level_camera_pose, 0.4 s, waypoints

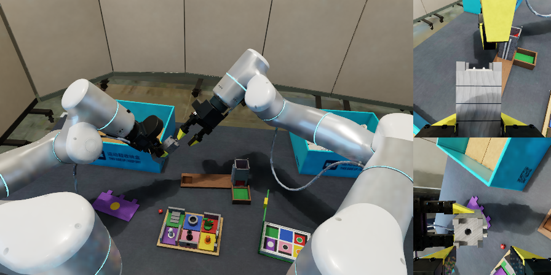R -49 680 751, -67 67 -32, 61 74 29, 58. L -133 721 736, 57 77 28, 40 4 -92, 36. Camera 911, 2 66 75, 100 -4 0
R488670438433567468561574529058 L467680434557577528540504408036

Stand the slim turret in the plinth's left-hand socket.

R488670438433567468561574528058 L471684430560575529543501410026
